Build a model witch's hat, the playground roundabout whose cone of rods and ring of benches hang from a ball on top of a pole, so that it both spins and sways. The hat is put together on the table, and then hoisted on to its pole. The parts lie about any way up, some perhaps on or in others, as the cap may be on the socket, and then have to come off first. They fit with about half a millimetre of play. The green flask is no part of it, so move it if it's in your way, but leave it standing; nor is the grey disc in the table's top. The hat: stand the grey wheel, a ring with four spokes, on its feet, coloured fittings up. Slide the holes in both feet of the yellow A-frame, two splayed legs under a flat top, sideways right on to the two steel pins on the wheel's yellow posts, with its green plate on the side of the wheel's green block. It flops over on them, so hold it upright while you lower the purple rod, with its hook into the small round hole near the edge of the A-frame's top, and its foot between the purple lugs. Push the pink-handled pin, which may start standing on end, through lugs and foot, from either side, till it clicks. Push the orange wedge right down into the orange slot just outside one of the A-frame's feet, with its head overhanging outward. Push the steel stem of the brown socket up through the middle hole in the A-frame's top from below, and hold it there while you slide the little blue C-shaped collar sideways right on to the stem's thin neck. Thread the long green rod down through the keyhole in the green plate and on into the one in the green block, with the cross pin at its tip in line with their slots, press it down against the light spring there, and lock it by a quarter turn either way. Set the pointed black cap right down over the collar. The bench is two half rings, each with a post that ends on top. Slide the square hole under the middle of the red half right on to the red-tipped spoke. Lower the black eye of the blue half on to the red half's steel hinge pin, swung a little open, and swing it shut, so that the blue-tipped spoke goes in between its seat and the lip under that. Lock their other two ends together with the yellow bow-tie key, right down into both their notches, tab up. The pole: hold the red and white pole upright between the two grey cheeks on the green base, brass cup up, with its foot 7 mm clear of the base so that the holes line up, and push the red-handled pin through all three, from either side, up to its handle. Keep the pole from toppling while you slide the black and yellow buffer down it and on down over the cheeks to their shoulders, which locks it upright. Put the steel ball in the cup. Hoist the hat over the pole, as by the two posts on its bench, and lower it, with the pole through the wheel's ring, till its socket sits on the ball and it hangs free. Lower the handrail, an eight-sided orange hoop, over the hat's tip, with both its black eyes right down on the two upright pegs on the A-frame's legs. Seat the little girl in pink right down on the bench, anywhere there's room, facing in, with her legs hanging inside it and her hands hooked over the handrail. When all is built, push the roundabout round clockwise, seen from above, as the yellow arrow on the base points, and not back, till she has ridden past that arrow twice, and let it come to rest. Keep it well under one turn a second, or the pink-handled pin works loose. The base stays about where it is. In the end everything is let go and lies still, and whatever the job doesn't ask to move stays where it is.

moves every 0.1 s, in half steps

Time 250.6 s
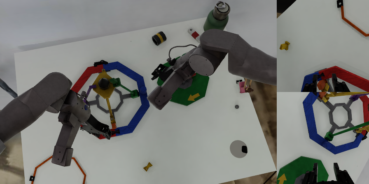C571 R517714329462592506430467563037e610624290 L476725287532592478411537526033e406638246

L544496472519558487500
L538496471520562490500
L538494471520562492500
L540494471518562489500e517486519
L544494472518562489500
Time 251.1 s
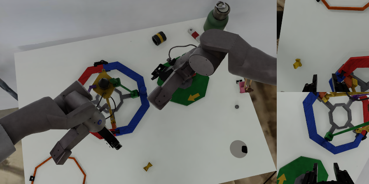C571 R517714329462592506430467563037e610624290 L484724282529593479438536570033e409634249

L538496473518560491500
L538494473518560491500
L536496472518560493500e537446528
L536496472516560493500e541448528
L531498475517562495500
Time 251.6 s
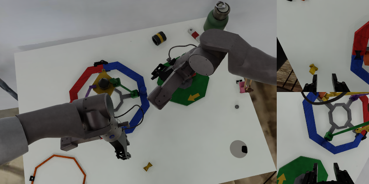C571 R517714329462592506430467563037e610623291 L495722275525595480492523597033e417623256

L533498476518562493500
L536496472516562493500
L534496474514560492500
L534496474513562494500
L534496474515562495500
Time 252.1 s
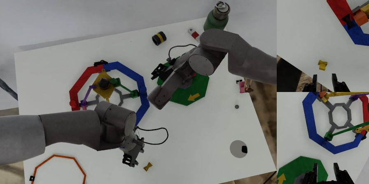C571 R517714329462592506430467563037e610623291 L503721270521596481546507589033e426617261

L536496472514562492500
L529512475509546496500e560460518
L525528478507532497500e566464519
L507534487504518503500
L502528490500506502500
